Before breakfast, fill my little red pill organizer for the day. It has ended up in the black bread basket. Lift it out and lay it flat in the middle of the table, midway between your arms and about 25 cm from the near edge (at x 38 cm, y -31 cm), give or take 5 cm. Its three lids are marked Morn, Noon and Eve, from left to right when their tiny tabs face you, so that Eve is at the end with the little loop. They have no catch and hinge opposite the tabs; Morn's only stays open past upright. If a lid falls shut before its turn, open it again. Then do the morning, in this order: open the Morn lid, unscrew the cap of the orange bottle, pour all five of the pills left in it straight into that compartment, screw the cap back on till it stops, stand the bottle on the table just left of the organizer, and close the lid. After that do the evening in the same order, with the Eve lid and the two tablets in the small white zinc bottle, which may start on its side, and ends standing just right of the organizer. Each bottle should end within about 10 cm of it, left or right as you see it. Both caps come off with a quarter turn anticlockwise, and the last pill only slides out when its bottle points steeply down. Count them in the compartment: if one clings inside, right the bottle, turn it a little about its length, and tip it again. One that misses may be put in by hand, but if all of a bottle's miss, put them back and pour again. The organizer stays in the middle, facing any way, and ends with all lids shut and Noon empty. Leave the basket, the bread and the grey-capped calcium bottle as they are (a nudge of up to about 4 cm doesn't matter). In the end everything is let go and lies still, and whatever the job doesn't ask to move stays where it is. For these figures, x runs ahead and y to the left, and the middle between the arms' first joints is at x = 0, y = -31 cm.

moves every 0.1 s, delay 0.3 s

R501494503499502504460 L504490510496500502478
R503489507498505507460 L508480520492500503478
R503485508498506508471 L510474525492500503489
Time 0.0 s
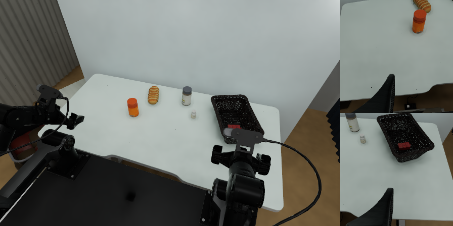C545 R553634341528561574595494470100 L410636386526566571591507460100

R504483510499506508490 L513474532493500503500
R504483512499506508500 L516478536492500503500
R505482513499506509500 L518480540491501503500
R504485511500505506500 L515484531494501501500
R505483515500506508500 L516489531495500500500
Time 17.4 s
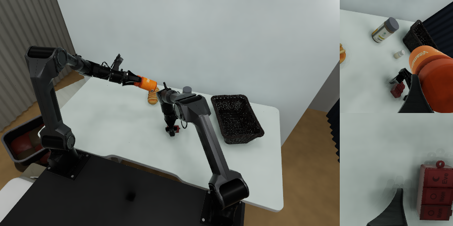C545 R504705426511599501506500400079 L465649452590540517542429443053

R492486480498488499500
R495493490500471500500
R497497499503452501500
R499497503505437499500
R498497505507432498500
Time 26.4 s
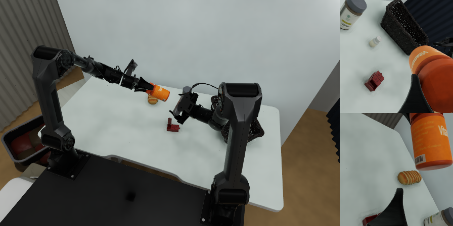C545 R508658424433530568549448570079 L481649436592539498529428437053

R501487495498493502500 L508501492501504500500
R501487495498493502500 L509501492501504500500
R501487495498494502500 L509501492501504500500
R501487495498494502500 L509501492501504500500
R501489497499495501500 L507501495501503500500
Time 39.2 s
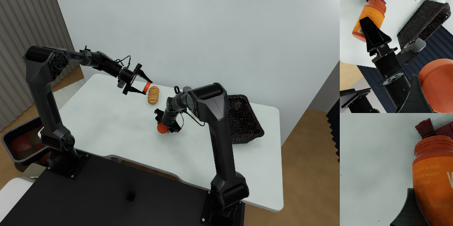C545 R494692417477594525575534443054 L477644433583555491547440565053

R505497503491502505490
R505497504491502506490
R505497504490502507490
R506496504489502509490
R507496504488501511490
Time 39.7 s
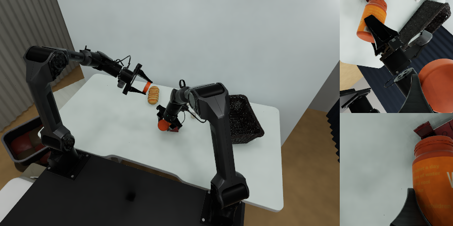C545 R495691418471595514571531437054 L477644433583555491547440565053

R507495504488501512490
R506496502491500508490
R505496502491500509490
R505496503491499511490
R505497502493499509490
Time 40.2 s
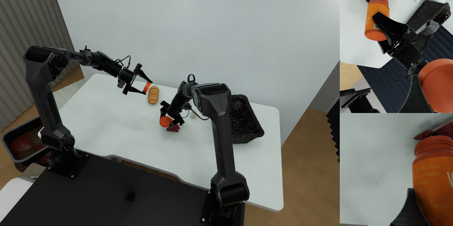C545 R497689421459591501565530430054 L477644433583555491547440565053

R505497502493499510490
R504497502492498512490
R503497501494499509490
R503497499496499505490
R502498499
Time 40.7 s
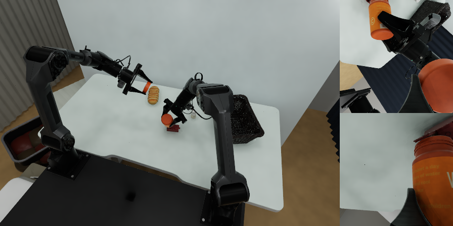C545 R497688423447584491562531428054 L477644433583555491547440565053

R502498499
R502499499
R502499499
R502499500
hold
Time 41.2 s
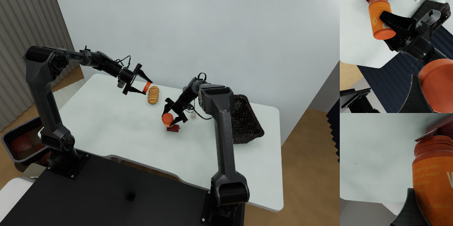C545 R498688423444582488561531427054 L477644433583555491547440565053

hold
hold
R498499497505501494490
R496498493510502487490
R495498491514502482490
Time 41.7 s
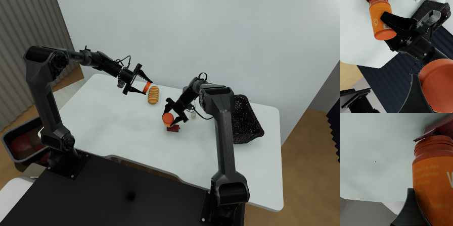C545 R498688423444582487561531427054 L477644433583555491547440565053

R492497492517500480490
R495496495518497481490
R499495498519495482490
R504493503519491484490
R508491508519488485490
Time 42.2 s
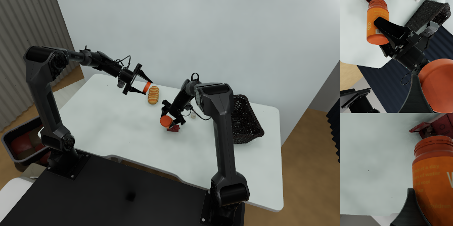C545 R496688418460592501567530432054 L477644433583555491547440565053

R510490510518485485490
R510490511517483486490
R509490511517482486490
R508490510516481486490
R508491511516481486490
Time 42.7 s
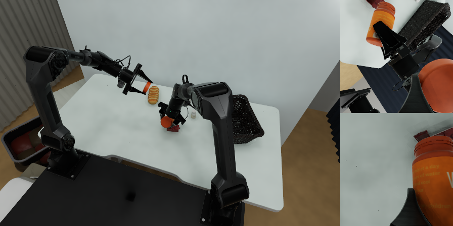C545 R499686420477596517582529450054 L477644433583555491547440565053

R508493511516480486490
R508495511515480486490
R507497511515479486490
R506498512514479486490
R506498512514478486490
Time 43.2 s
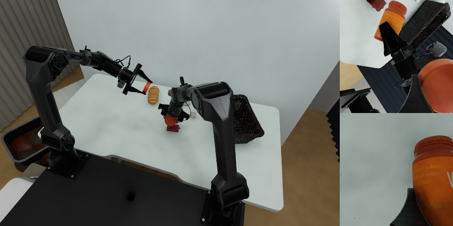C545 R504685423487595530595520477054 L477644433583555491547440565053

R506499512513477486490
R505500512512477487490
R505501512512477487490
R507503512511477488490
R509506511511477488490
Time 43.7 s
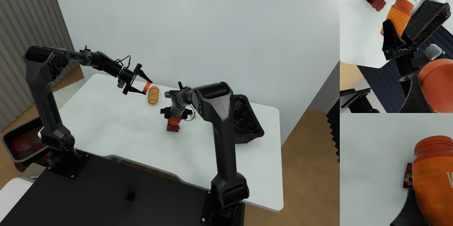C545 R508686427493591542600504507054 L477644433583555491547440565053

R509506511510476489490
R507506510510476489490
R506506510510476490490
R506507510509475490490
R506508510509475491490
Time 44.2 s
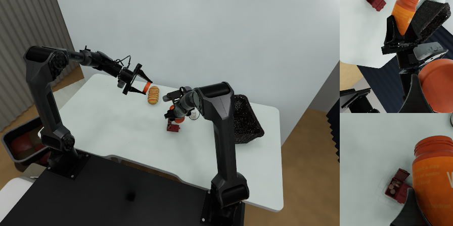C545 R512688432493585551592486536054 L477644433583555491547440565053

R505508509508476492490
R504508507508478493490
R501506505506481495490
R499505504505483496490
R499505503504486498490
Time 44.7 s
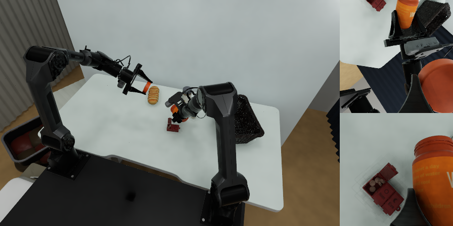C545 R517692437486581557575471560054 L477644433583555491547440565053

R498504504504487499490
R498502506505488499490
R497501506505488499490
R495499505504491499490
R494497503503494500490
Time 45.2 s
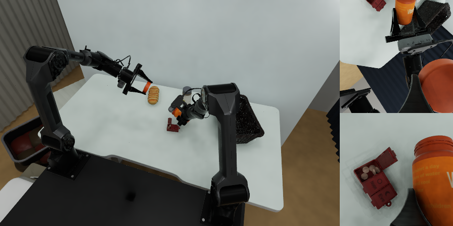C545 R520695438480579557562465570054 L477644433583555491547440565052

R493496502502496501490
R493496502502496502490
R493496502502497502490
R493496502502497502490
R495497501
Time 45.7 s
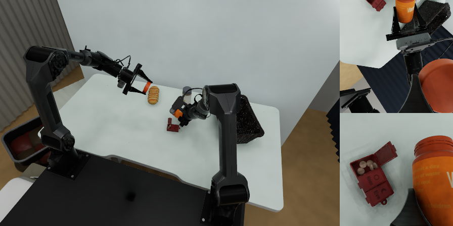C545 R520696439479579558557462573054 L477644433583555491547440565052

R497498501
hold
hold
hold
hold
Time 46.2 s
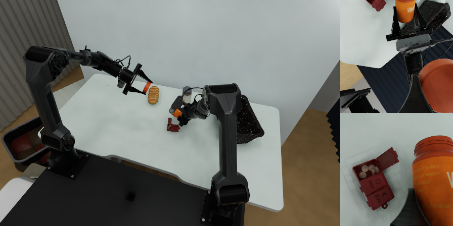C545 R518695439476577559556462574054 L477644433583555491547440565052

R493487499503497504490
R486473497507493508490
R486473497507493507490
R482468495508492509490
R479466493509490510490
R476462490511488512490
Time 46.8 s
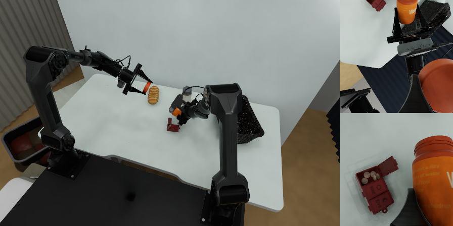C545 R515690439468573561555462574054 L477644433583555491547440565052

R475459489512487512490
R476458487512486512490
R476459486511486512490
R484471489508490508490
R486475489507491507490 L502501500
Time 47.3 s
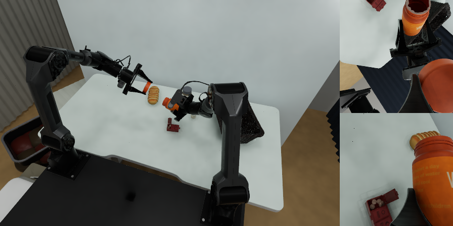C545 R506675437447557563550461577054 L477644433583555491547440565052

R487476489506492507490 L504502499
R488476488506492507490 L504503499
R490481490505494505490 L505503498
R492484491504495504490 L505503498
R493486492504495503490 L505503497
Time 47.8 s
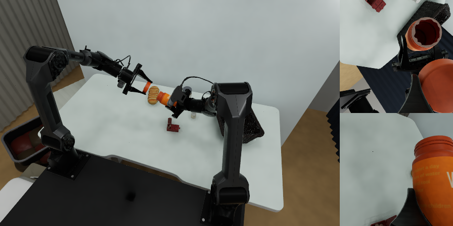C545 R500664434433543560545459579054 L477644433583556492547439565052

R494487492504495503490 L505504497
R495488492503496503490 L505504497
R495489493503496503490 L505504497
R495490493503497503490 L505505497
R495490493503497503490 L504505497
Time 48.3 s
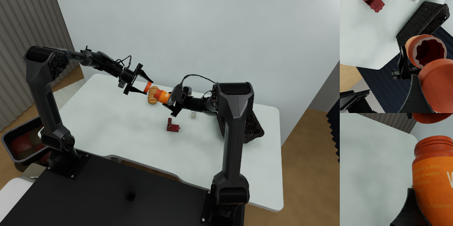C545 R497659432427536557542458580054 L479644433583555493546439564052

R496490494503497502490 L504506497
R497492495502498501490 L504506497
R499495496 L503506497
R499496497 L503506497
R500497497 L502506497
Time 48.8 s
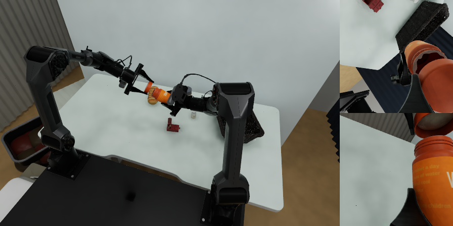C545 R496656430423532555540457581054 L479644433583555493546439564052

R500497498 L502506498
R500497498 L502505498
R500497498 L501503498
R500499498
hold
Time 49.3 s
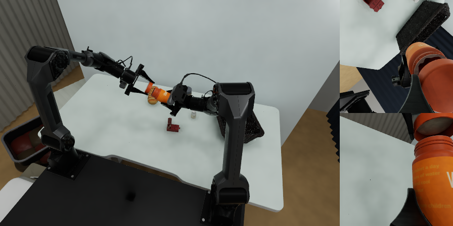C545 R495656430423532555540457581054 L480645432583555492547439564052

hold
hold
hold
L503502499
L505504498
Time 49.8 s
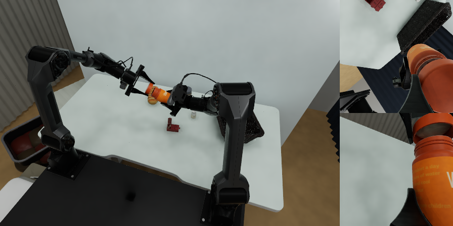C545 R495656429423532555540456581054 L480646432583555492547439564052

L507505498
L507505498
L509505498
L509505498
L509505498
L507504499
L506503499
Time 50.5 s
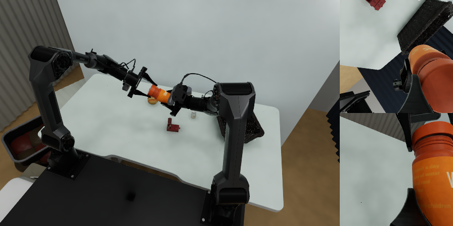C545 R495656429423532555540456581054 L484648431583555492547440564052

L507503499
L506503499
L504502500
R498499500 L502501499
R498499500 L501500499519511495490
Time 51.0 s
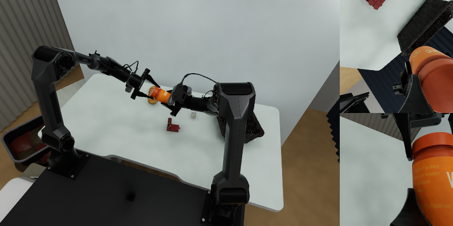C545 R496656429423532555540457581054 L486649431583555492547440565052

L501500500538521491490
L501500500553529487490
R498498501 L500499499558531486490
R498498501 L500498499559532485490
R498498500 L500498499558532485490
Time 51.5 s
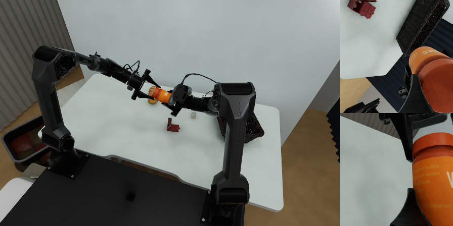C545 R496656429423532556540457581054 L487650431585552494550420533052

R499498500 L499497499558532485490
R498499500 L499498499558532485490
L499498499540522490490
L499498499521512495490
L499498499508505498490
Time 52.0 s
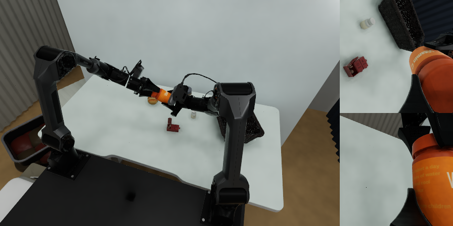C545 R496656429423532556540457581054 L487649431591541493530424442052

L499499499507505499490
L499499499507505499490
L499498499507505499490
L500499499507504499490
L500499499506504499490
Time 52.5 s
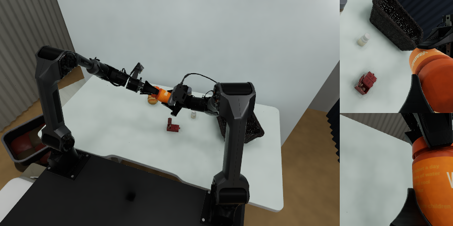C545 R496656430424532556540455580054 L487649431592539492523430432052

L500499499506503499490
L501499499505503500490
L501499499504502500490
L501499500503502500490
L501499499503502500490
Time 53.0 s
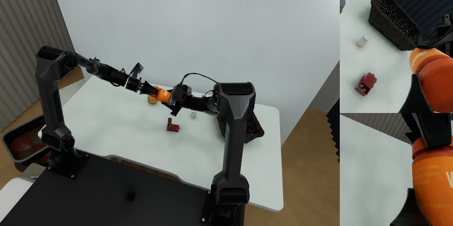C545 R496655430423532556539454580054 L486649431592538492522432430052

R500500499498500502526
R500500499498500502526
R501501500501500499521 L500500500497498500490
R503504502505500495500 L500498503489493500490
R504505502505500494500 L500498504487492500490
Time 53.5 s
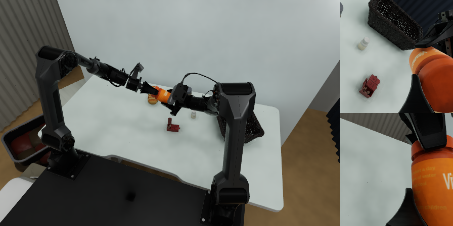C545 R495654429422530555543462582076 L486650430591540489515442420052

R504504502504500495500 L499498504488493501490
R504504502502501496500 L499499503490494501490
R515500493501502498500 L499500502492496501490
R526495484501503499500 L499500501495497500490
R531491481501504500500 L499500500497498500490
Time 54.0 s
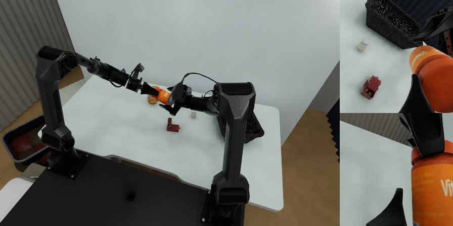C545 R495655429422530555540457581079 L487649430592539490518438424052

R533493483503510501500
R534498485505516502500
R534506489506521500500 L499509500503505506490
R535509494506524498500 L499517501506510512490
R536511496505524494500 L500523502509514516490
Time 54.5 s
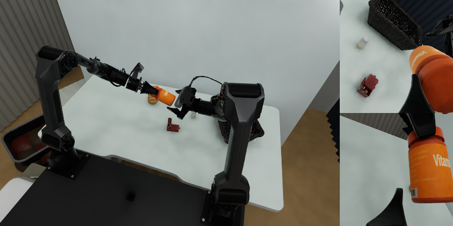C545 R506655422429531563548456576079 L487649431592538491520434427052

R537512496504524492500 L500526501510515518490
R537513494502523489500 L500527501511515518490
R537515492501522487500 L500526501511514518490
R537517489499520485500 L500526502512514518490
R538520486497519484500 L500526503512513518490
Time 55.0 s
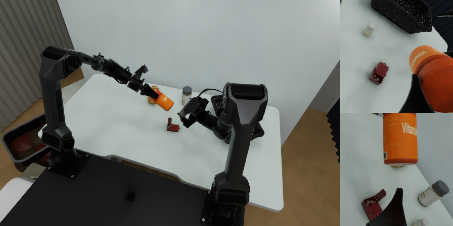C545 R521662419456534583565448555079 L486656431580556481519445419052

R537521484496518483500 L500525504513513518490
R536521482494516483500 L500524504513512518490
R525514487496511488500 L500517504510509512490
R525515485495510488500 L500517504510508512490
R527517481493511486500 L501519505512509513490
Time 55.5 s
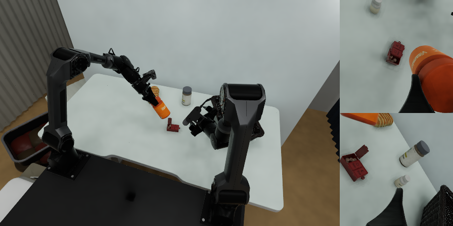C545 R536670414488544589563434541079 L485666431559577477514462409052

R522514484494509489500 L502515505510507510490
R513509491496506494500 L502516506511509511490
R505505496498502498500 L501517507513511513490
R501504498 L501520507515513515490
R500504498 L501522506516514515490
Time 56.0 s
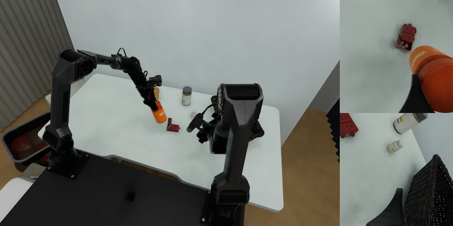C545 R546675408507549587557427537079 L484672431543588480509474404052

R500504498 L502524507516513515490
R500503498 L502524508515512513490
L503519508512510509490
L504516507509507505490
L505513507506504503490
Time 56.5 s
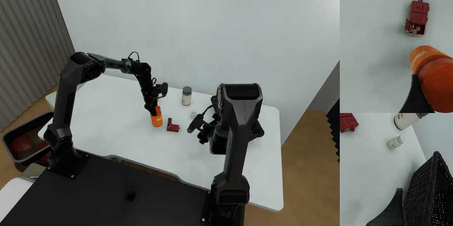C545 R546676408507550586556427538079 L483681432519598490495491401052

L505512506505503501490
L505511505504503501490
L505509505504503500490
L505510503503502500490
L505510503503502500490
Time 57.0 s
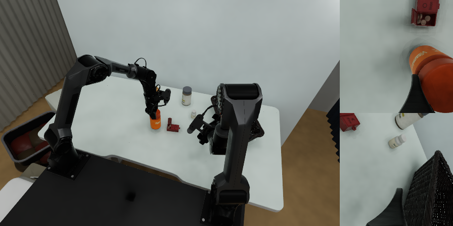C545 R546676408507551586556427539079 L483687433513599495489496401052

L504510502
L503507502
L503505501
L502504501
L502503501
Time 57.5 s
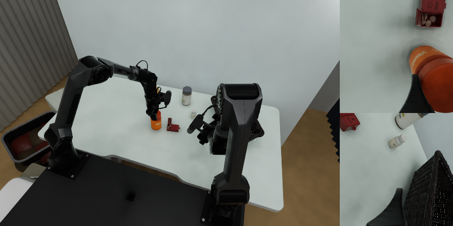C545 R546676408507551586556427539079 L484690434513599496489498401052

L502503501
L502503501
L502503500
L501503500
L501502500
L500502500
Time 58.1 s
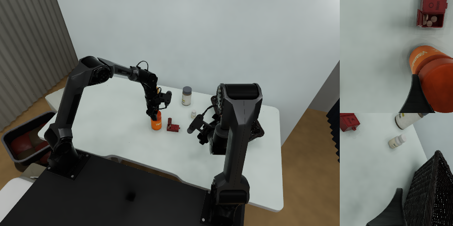C545 R546676408507550586556427538079 L484690434512599497488499401052

L500502500
L499502500
L499502500
hold
L499502500500500500538
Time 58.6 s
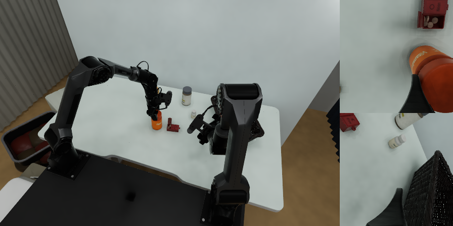C545 R546676408507550586556427538079 L484690434513599498487500401052

L499501500500500500538
L499500500500500500527
L500496500500500500507
L500496501
L500496501
L500496501
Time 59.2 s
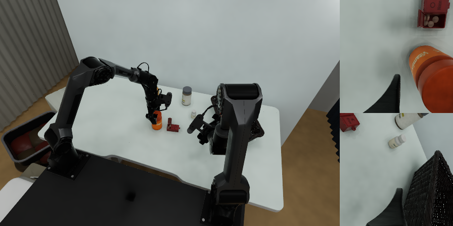C545 R546676408507550586556427538079 L484691434512599497487499401089

L513504498501501504500
L526511495502502508500
L526513493502502509500
L527517490501501509500
L529519491500501509500
L522514494500500506500
L517511489500500504500
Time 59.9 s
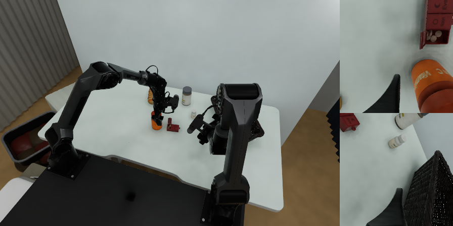C545 R546676408507550586556427538079 L492695433505600500484500401089

L516509485
L510505477
L502501470
L497503469
L497504472
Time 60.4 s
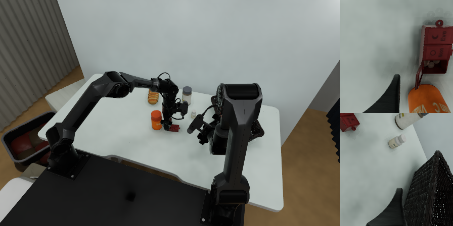C545 R546676408507550586556427538079 L501700429499600500484500401089

L500509480
L501515486
L502518493
L502521496
L500517497
